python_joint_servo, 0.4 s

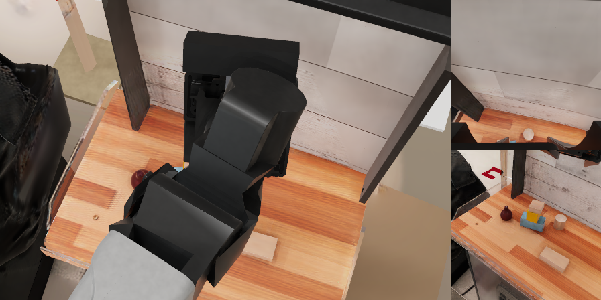R joints -14 67 52 -23 -20 -16, 332 -31 206, 80 16 -57, 20 -98 1, 50. Camera 70 -104 788, 37 13 -92, 32 -95 0
arm.servo_j([-0.238, 1.168, 0.908, -0.399, -0.355, -0.272])
arm.gripper.move(0.050)

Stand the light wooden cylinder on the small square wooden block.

arm.servo_j([-0.405, 1.335, 0.742, -0.233, -0.694, -0.582])
arm.gripper.move(0.049)
